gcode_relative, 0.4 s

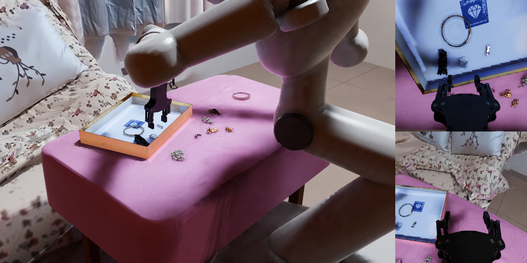R 466 -228 220, 81 11 -57, 15 -99 2, 69. L 414 62 67, 9 -2 -100, -24 -97 0, 48. Camera -234 1141 704, 38 -79 -47, -90 -43 0

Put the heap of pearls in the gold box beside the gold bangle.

T2 G91 G1 X-74.6 Y43.2 Z-1.1 A1.1 B4.8 C-34.5 S49.7
